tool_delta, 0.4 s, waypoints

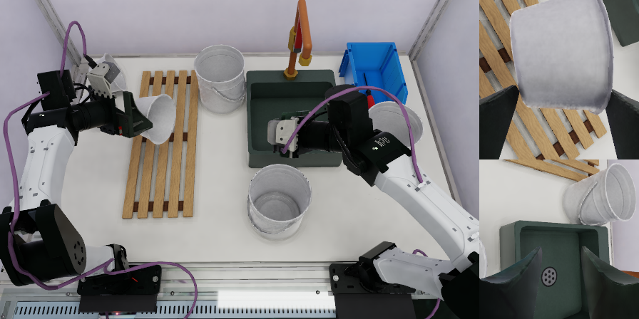R 73 676 446, -83 41 38, 3 -64 76, 36. L -259 727 511, 58 52 62, 81 -34 -47, 76. Camera 943, -1 88 48, 100 1 0

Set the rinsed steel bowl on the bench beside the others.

R489477492510487531501 L483453478519501482460
